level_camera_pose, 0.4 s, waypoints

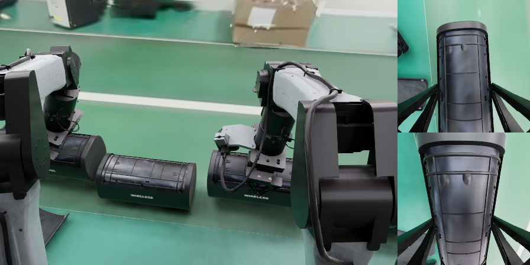R 125 545 521, -9 99 14, 19 -12 98, 96. L -329 541 602, -41 89 20, 22 -11 97, 93. Camera 647, 0 64 76, 100 0 0
R531636380491599514519488598096 L418635400459589520522489597093

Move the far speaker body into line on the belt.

R528640378484599505513497599059 L415638395455589509519499598059
